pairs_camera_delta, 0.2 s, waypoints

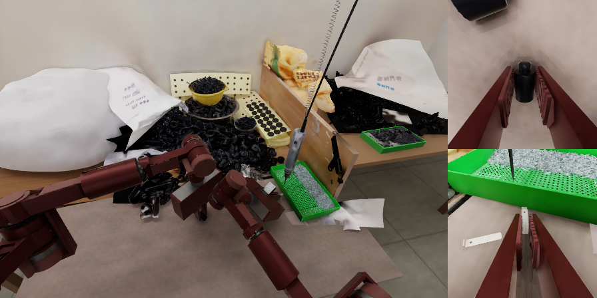R 189 172 775, 69 12 71, 56 53 -64, 6. L -77 218 716, 0 77 63, 68 -47 57, 19. Base. Camera 642, 0 -77 -64

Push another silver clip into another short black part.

R: position x=+1 y=+0 z=+0 rotation rx=-0.1 ry=-0.2 rz=+0.6 grip=-6 | L: position x=+0 y=+0 z=+1 rotation rx=-0.1 ry=-0.5 rz=+0.5 grip=-7 | base forward=+0 left=+0 turn_left=+0.1
